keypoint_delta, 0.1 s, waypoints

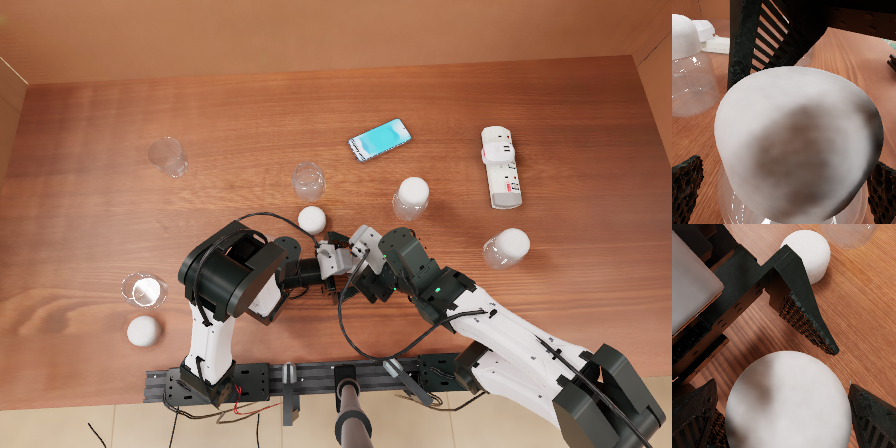R 47 844 216, -51 76 40, 62 1 78, 78. L 42 879 221, 96 23 19, 19 0 -98, 91. Camera 930, -1 94 33, 100 1 0

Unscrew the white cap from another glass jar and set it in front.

R500501500504501506500500498 L501501496500503494499504503
